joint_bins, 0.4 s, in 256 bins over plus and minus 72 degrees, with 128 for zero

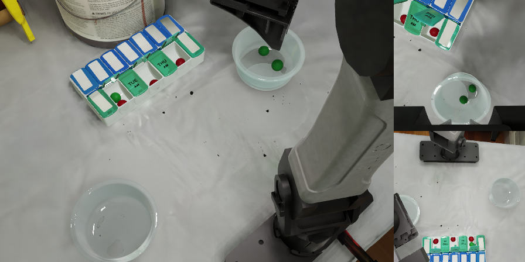R joints -30 90 63 -63 -3 -58, 199 -146 87, 3 4 -100, 47 -88 -2, 27. Camera -21 186 558, 34 -29 -89, -64 -76 0

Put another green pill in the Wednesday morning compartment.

128 128 127 129 128 128 94
